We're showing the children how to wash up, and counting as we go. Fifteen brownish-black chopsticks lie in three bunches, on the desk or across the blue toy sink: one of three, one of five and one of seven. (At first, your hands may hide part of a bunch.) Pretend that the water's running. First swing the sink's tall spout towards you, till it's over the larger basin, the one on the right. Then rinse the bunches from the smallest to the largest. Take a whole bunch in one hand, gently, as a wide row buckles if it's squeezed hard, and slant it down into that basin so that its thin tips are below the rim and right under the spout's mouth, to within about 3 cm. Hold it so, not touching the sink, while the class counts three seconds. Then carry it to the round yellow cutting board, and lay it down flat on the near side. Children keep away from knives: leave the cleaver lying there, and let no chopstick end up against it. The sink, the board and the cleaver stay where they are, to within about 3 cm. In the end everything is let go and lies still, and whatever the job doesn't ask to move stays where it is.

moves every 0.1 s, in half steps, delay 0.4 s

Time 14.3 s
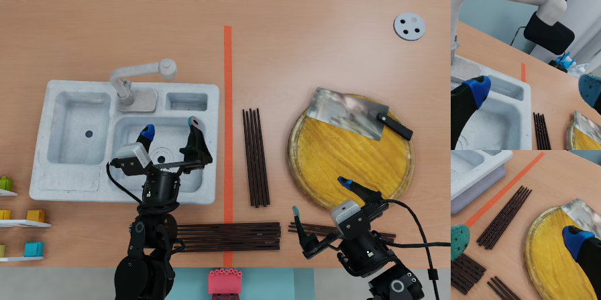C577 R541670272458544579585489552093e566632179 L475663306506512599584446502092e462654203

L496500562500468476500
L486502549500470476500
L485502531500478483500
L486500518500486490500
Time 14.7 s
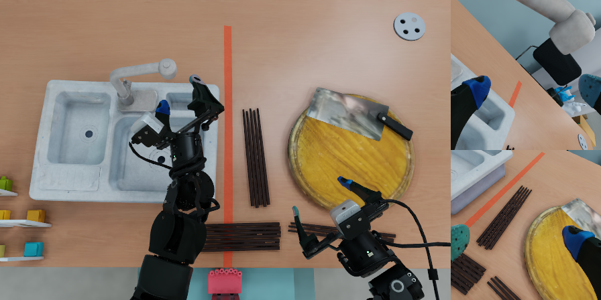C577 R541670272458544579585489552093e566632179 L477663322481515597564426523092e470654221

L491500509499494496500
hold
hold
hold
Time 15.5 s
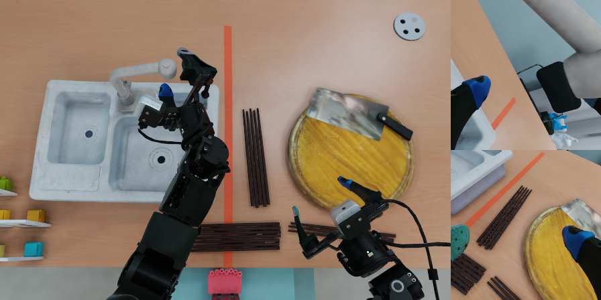C577 R541670272458544579585489552093e567632180 L474663331465520592544417535092e469650235

R548548475486472478500e564460533 L488496459496508505500
R557556473484470475491e572452544 L489500454495512506500
R558562468483466473491 L486498453496512508500
R558564468481466474476 L479496454496512508500
R559562472481466474481 L477496455496512508500
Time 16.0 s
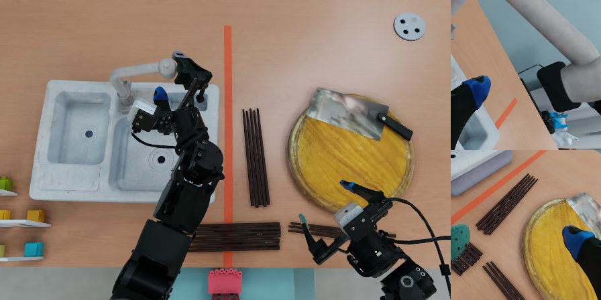C577 R546676269452553569575485564093e573628183 L472662327467520592547419534092e466652230

R560558474483466473472e540470565 L474496457496512508500
R560558471484468475480e534472564 L472496458496512508500
R562560470483466473487 L470496462496514508500
R562558472483468473500 L469496464498514507500e465494451
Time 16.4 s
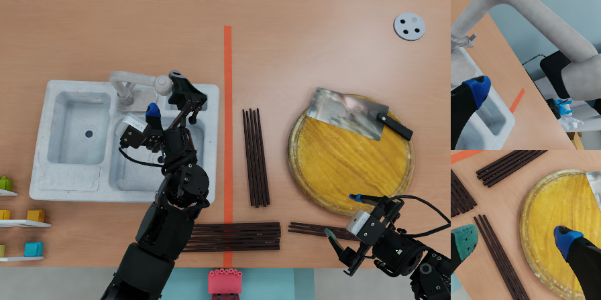C577 R557689262448570549554482582066e583622192 L469662318475522594554422532092e457654221

R555548480486472478500 L464496467498514507500e470492452
R547542486489476481500 L462496471498512507500
R532532489491484487500e502506533 L465496479499512508500
R515524494494490492500e503502528 L474496484499512506500
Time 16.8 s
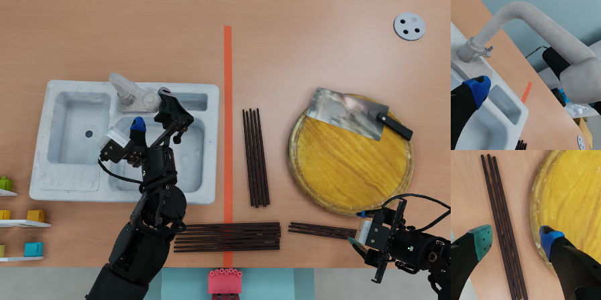C577 R567700256452582530531484594045e588620202 L464661311482524596561426529092e449654214

R510512497496494495500 L486498491500506503500
R508502501 L492498496e506502491
R504498502 L499498498e511504495
hold
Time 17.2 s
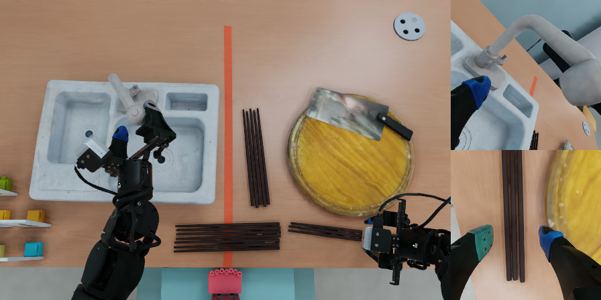C577 R574708252458590515514490599044e587622208 L457661306492525596567430524092e442652207

hold
hold
hold
hold
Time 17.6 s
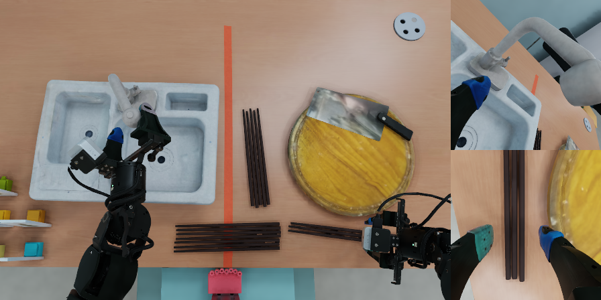C577 R575709252459590515513490599044e587622209 L456661306492525597568430524092e441651206

hold
R502512499493500500500 L507496490
R502522496484500502500 L515494479
R497536500485502503500 L528494474497510510500
R497544502490504503500 L540498473494518519500
R498536501496504501500 L516498461494528526500e460476472
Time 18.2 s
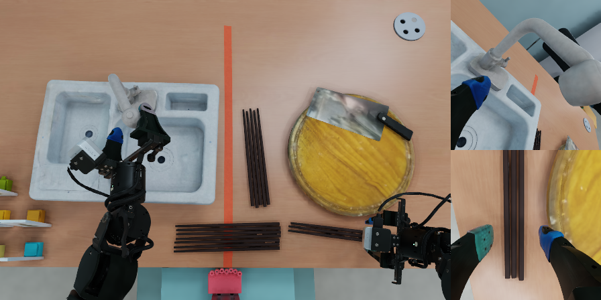C577 R576709252459590514513491599044e587623210 L456661305492525597568430524092e441651205

R498524501e491510521 L492500449492534530500e438456456
R497514500500500500490e497502517 L449502440491534536500
R499510498499498498490 L431500439493536535500
R499506498500500500476 L414502439491536536500
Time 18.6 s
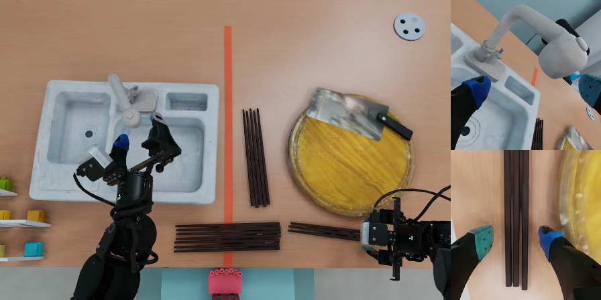C577 R576715252459591506513499599044e584628214 L462660300498526597575437519092e437648202

R498504497498500501480 L412504440490536534500
R496504495497500500490 L410504442490536534500
R498504497 L409510440489534535500
R498496497 L416510445489530533500e509462461
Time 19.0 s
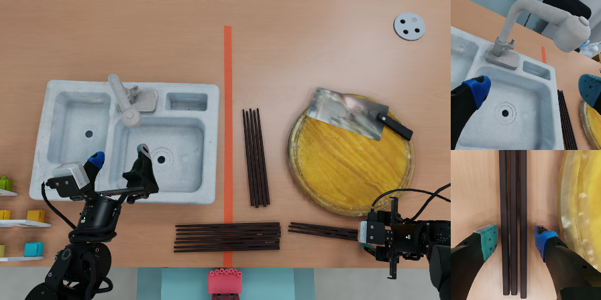C577 R576717253458591507514499599026e584629217 L449660287518534592591459498092e421631192

R497486500e514476502 L424510449490526530500e519490464
R497466500504500499506e524458492 L438504466495516521500
R503452498509496499500 L455502476496510515500
R500454503510498500500 L477502489498504507500
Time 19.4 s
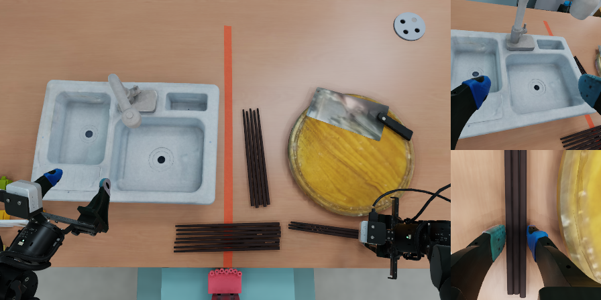C577 R576717252458591507514499599020e584629217 L436659277532542585594477476092e415614186

R495468496506498501500 L490502497e510516493
R494482499 Le508518494
R497492500
hold
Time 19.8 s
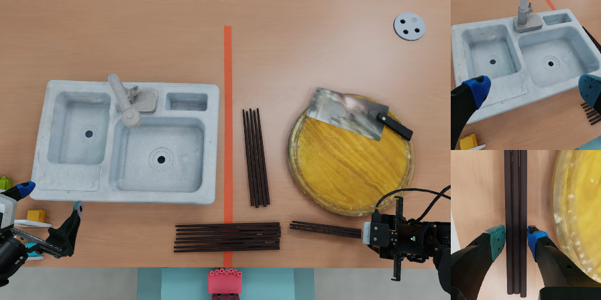C577 R576711252459591510514496599021e587623215 L426660270535550579593489465092e417612182

hold
R500496503
R500496503
hold
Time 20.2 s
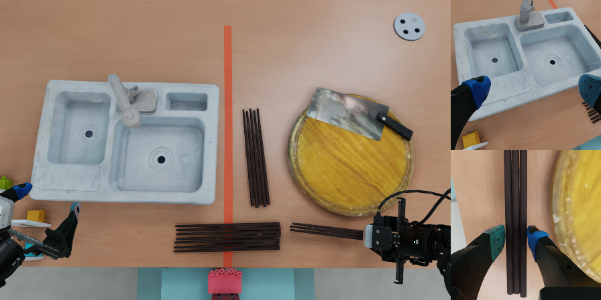C577 R576708252459591511513494599021e589619214 L425660270535550579593490465092e418614181

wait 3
R477490509506502498500
R454480519510504497500
R420464529512504499500
R404452538512506496500
R390442546513502498500
R388438550510500497500
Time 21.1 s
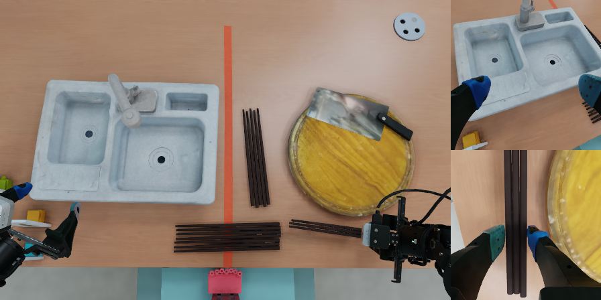C577 R574707254461591514515491598021e590618213 L425660270535550579593490465092e418614181

R388438557508500497500
R382436566508498497500
R383442570504494495500
R385446574501492492500e446572589
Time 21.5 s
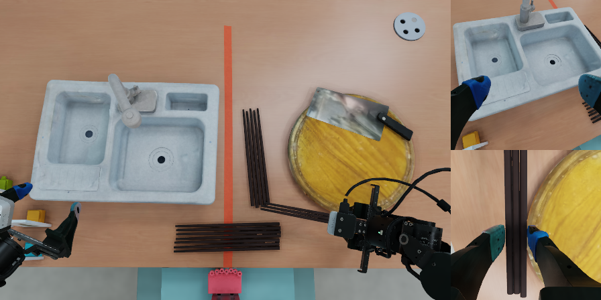C577 R555697262468592523520483597021e589618213 L425660270535550579593489465092e418614181

R386458578499492486500e426560616
R386468578497492482500
R386482581496492478500
R387492580494492475500
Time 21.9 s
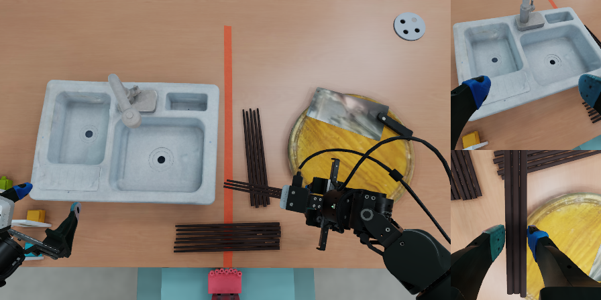C577 R536688272472593522518482597021e583627220 L425660270535550579593489465092e418614181

R399500569494494475500e376474605
R414506562494494475500e384456585
R446506552498496477500
R463504537498498484500
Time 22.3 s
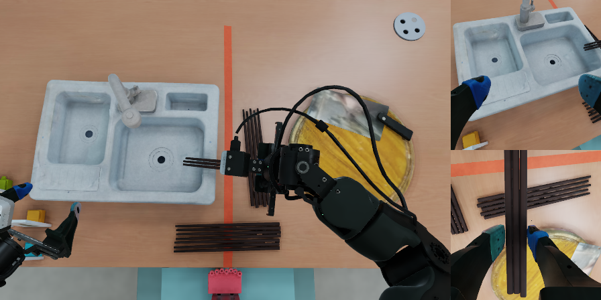C577 R511683289487598517510484598021e561635244 L425660270535550579593490465092e418614181

R481502519499498491500
R497500510e491484511
R501498504e503488508
R501498504
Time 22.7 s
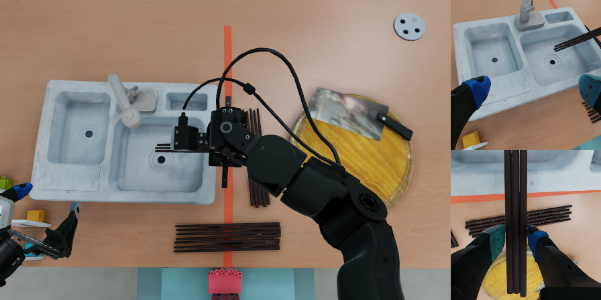C577 R497685297499599512505488599021e543631257 L425660270535550579593490465092e418614181

R501498504
R501498504
hold
hold
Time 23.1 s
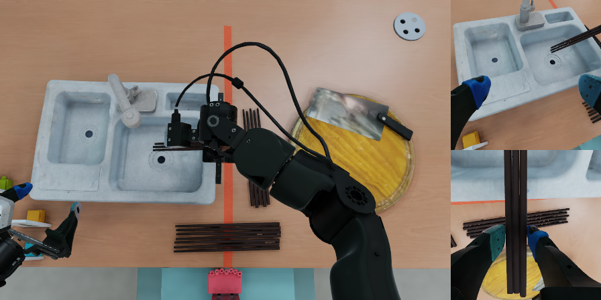C577 R496685298501599512504488599021e539629259 L425660270535550579593490465092e418614181

hold
hold
hold
hold
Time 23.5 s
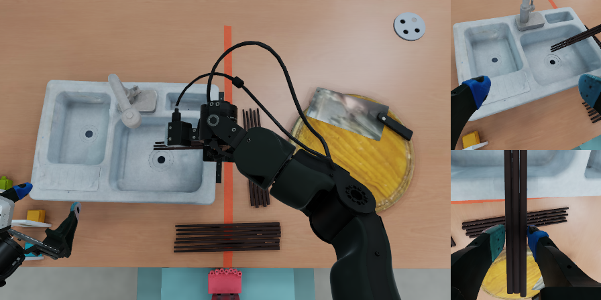C577 R496685299501599512504488599021e541629259 L425660270535550579593490465092e418614181

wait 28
R525494497506502508500
R552490494511506515500
R595488491514508519500
R610488484516508525500e642492444
R625496485520510525500e642480424
R631506483521510522500
R631528476516508518500
R631538479515508514500
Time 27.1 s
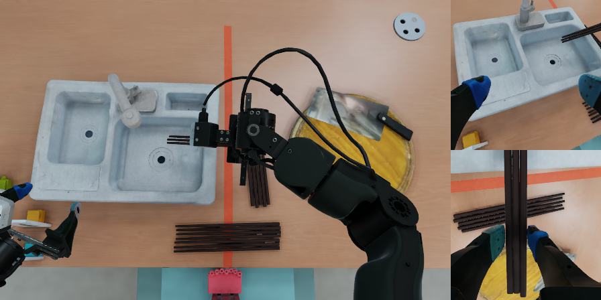C577 R509682298490597521510480598021e556629253 L425660270535550579593490465092e418614181

R628552479510508510500
R631558483508510507500
R635560488507510502500
R637560487506508501500
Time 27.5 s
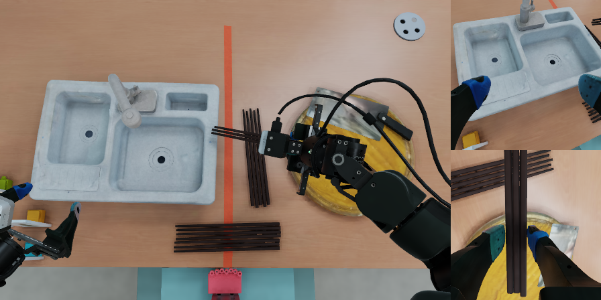C577 R535684297477590537520468593021e579625238 L425660270535550579593490465092e418614181

R633560485504508502500
R631558486504508502500
R600554491503506500500
R570552494503506500500
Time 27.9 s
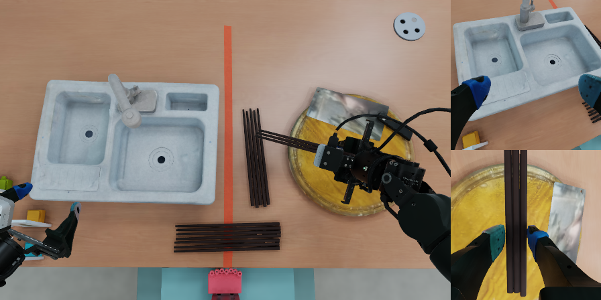C577 R559694296472585545525462589021e585621229 L425660270535550579593490465092e418614181

R534536500
R514526499
R503514500
R498510501
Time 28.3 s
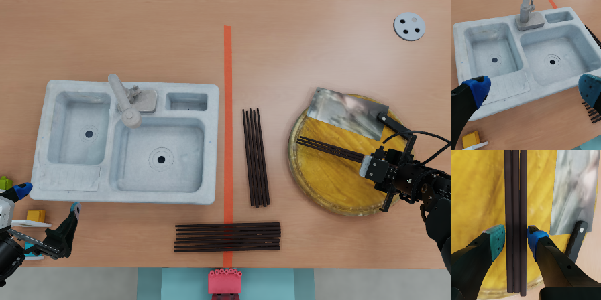C577 R581705293472583548529460587021e583625230 L425660270535550579593490465092e418614181

R501506502500500500514
R498502501500500500508
hold
hold
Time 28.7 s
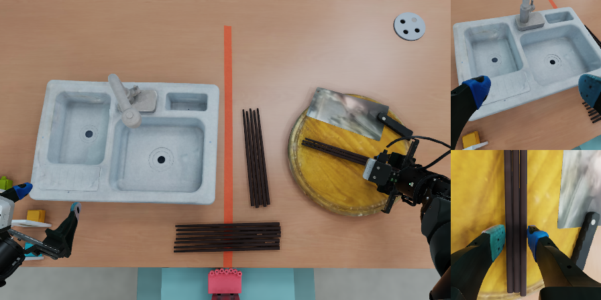C577 R584709293472583549531459586021e579629234 L425660270535550579593490465092e418614181

hold
hold
hold
hold
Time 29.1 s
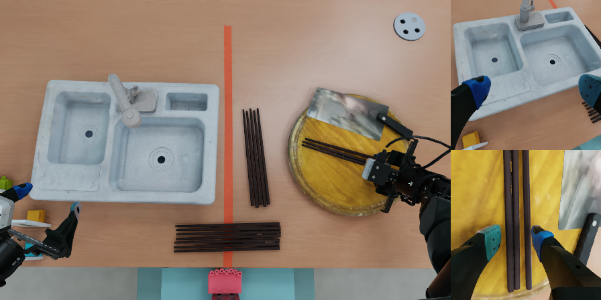C577 R583710293472583549530459586029e578630234 L425660270535550579593490465092e418614181

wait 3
R501486502
R501470502
R473466500498514507500
R439474498495530514500
R402486495491534519500
R389490494491538521500
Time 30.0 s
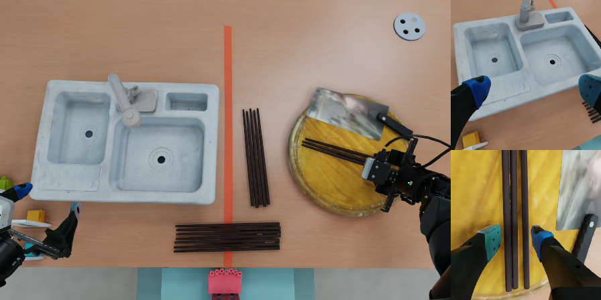C577 R584708294473583549530458586029e579629233 L425660270535550579593490465092e418614181

R390492496493540520512
R395494495493540518512e483534480
R390500496494540519521e471548487
R383504496494542522515
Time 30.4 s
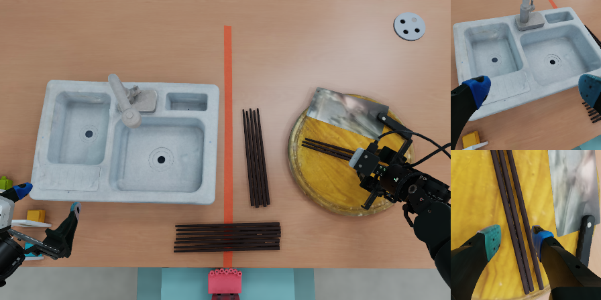C577 R573703294479583552553465578029e584626226 L425660270535550579593490465092e418614181

R390506496493544520521
R390506498493544520514
R392510497493542520507
R393512496493542520500
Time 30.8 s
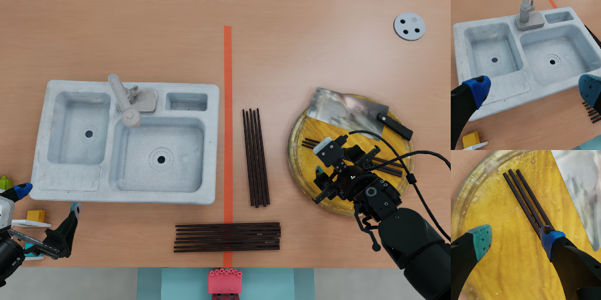C577 R554703294486583553578476558051e580632224 L425660270535550579593490465092e418614181

R406514497493540518500
R420516499493536515500
R448516500494526509500e434530494
R464514499495518506500e446524487
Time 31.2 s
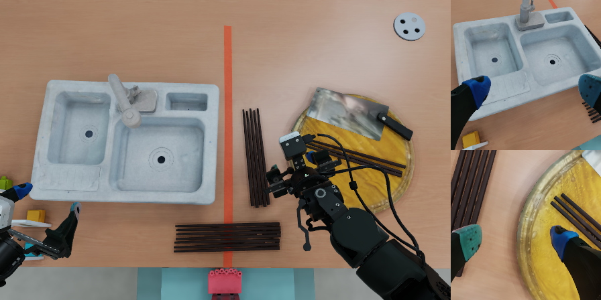C577 R531704294493585553596491527068e567643226 L425660270535550579593490465092e418614181

R486510495496510505500
R495508494
hold
hold
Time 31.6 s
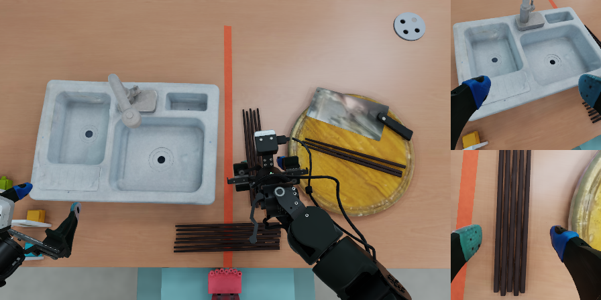C577 R520706294496586551599498510068e556649227 L425660270535550579593490465092e418614181

hold
R503520500
R501536502
R498544497
R495542496
R498532497e474506494
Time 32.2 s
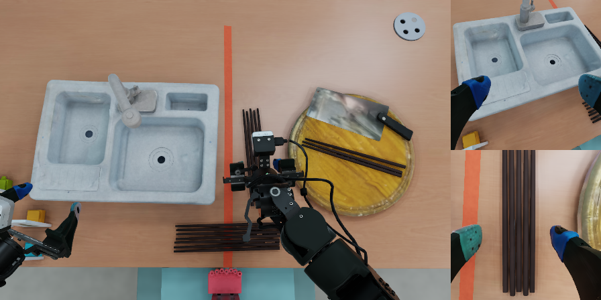C577 R518708294496586550600500507068e553650226 L425660270535550579593490465092e418614181

R499524498e478506496
R497514500498502501489
R499510498500502500489
R498506497498500501467
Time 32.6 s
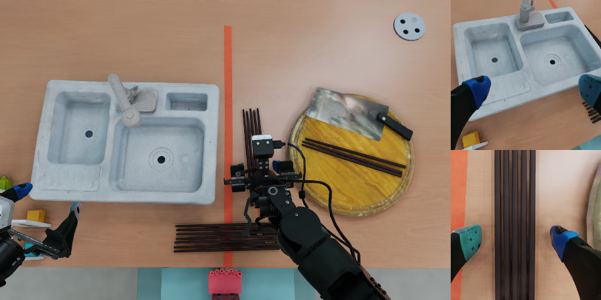C577 R519715294497586550600499507068e550651226 L425660270535550579593490465092e418614181

R498506494497500500472
R497504492496500501485
R497504492
R497496492
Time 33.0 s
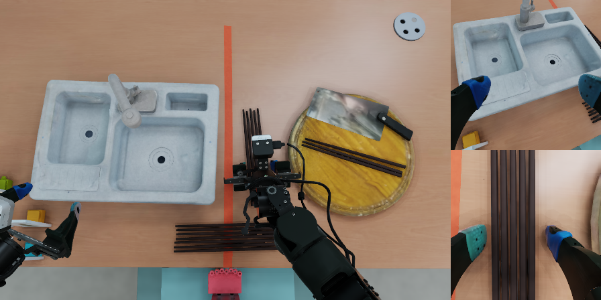C577 R519717295497585552600499507051e547652225 L425660270535550579593490465092e418614181

R498486494
R498466497500500500506
R501450504
R499452508
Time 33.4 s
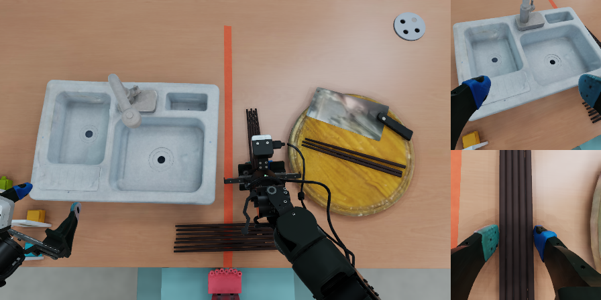C577 R519717295497586551600499507034e547652225 L425660270535550579593490465092e418614181

R499462508
R502478506e496502491
R502488506e491504491
R498496504
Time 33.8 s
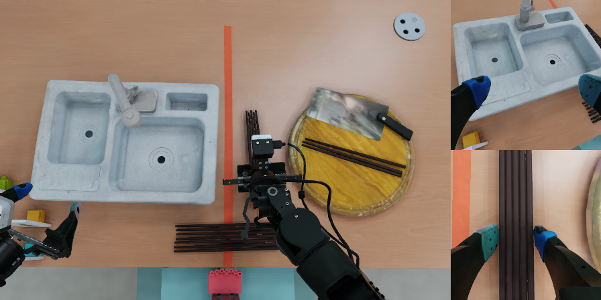C577 R518712293497587548600500506034e549652224 L425660270535550579593490465092e418614181

R494494505
R496492508
R499494506
R498496504
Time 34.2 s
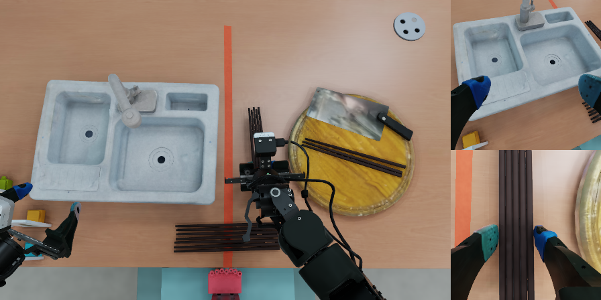C577 R519709293498587549600499506034e550652223 L425660270535550579593490465092e418614181

hold
hold
hold
hold
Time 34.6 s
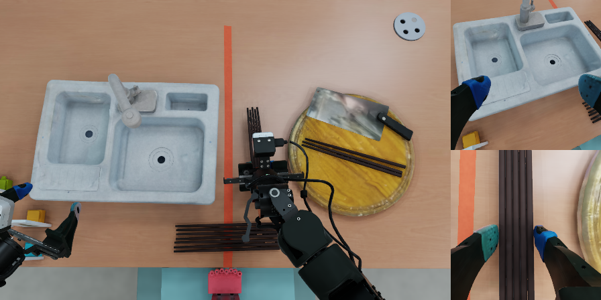C577 R519709293497587549600499506034e550652223 L425660270535550579593490465092e418614181

R498474497500488500500
R492448493500478497500
R490422493502464493500
R480406490500456493500
R471414491499452491500e523484528
R463430490495450489500e506486535
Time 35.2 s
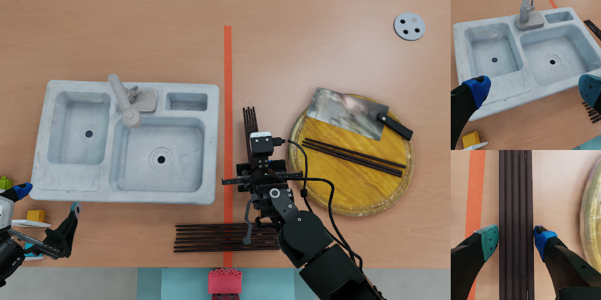C577 R517705292495587549599500511034e551651223 L425660270535550579593490465092e418614181

R458456486489452488500
R451468491488452487500
R448482493485454486500
R449492498482454486500
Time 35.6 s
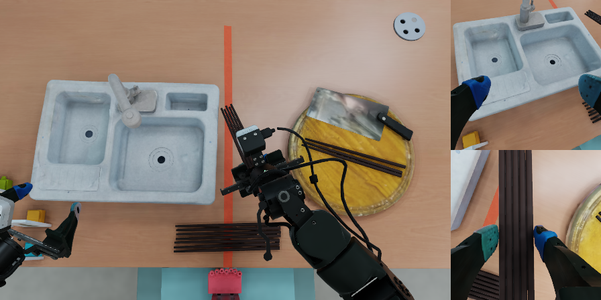C577 R512690290485589544591495541034e557648228 L425660270535550579593490465092e418614181

R455502506480456483500e461466573
R455506513480458480500e455458577
R464510521484462477500
R466512522483466480500
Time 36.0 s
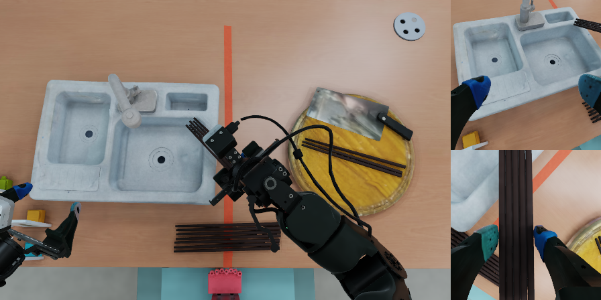C577 R502684287481594529571493570034e553645238 L425660270535550579593490465092e418614181

R479512515485476483500
R488510514491486487500e469462535
R498508507494494492500e490472524
R509502509501498494500
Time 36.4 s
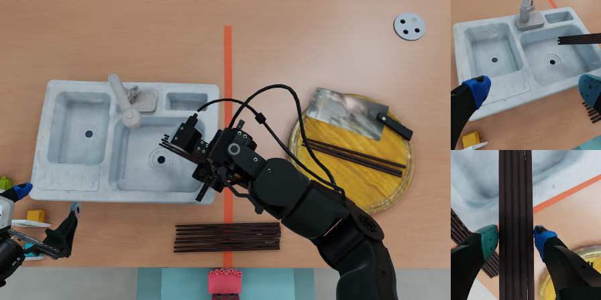C577 R491686289487599509543498590034e543638251 L425660270535550579593490465092e418614181

R507502502
R504502499
R504502499
R504502499
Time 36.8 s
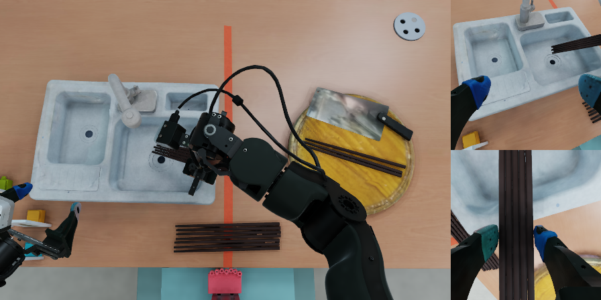C577 R489687290491600504537500593034e537633256 L425660270535550579593490465092e418614181

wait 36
R524494500506500505500
R550488498511500512500
R588486495516500518500
R606482492516498523500e639490453
R623490489519498523500e642478434
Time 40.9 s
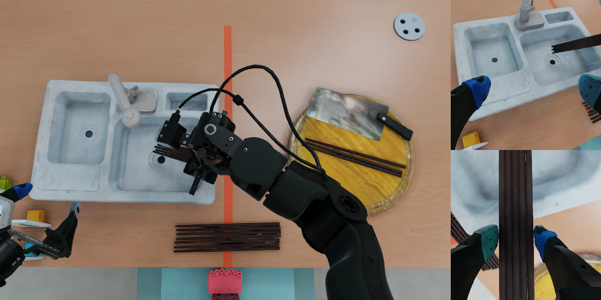C577 R490686291491599505536499593034e540633255 L425660270535550579593490465092e418614181

R628500489523496521500
R629522483521498515500
R627536484518500511500
R624552484516500508500
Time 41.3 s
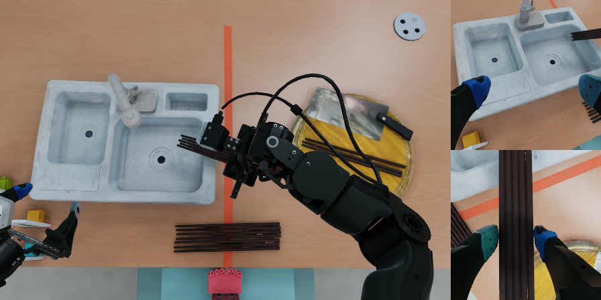C577 R508683291478596516537494593034e561633248 L425660270535550579593490465092e418614181

R627562484514500505500
R630566485508500501500
R629566487506500501500
R627564491501500502500
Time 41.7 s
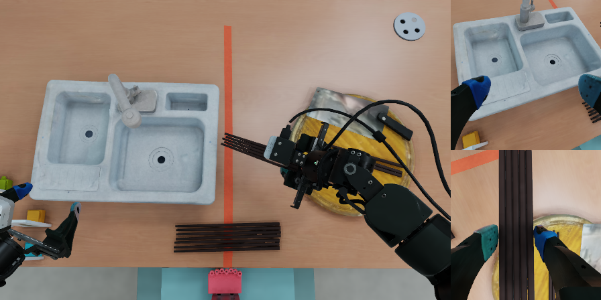C577 R536688290465588532536481591034e582626231 L425660270535550579593490465092e418614181

R626560493498500501500
R599550497497500502500
R572536504495500504500
R538528505
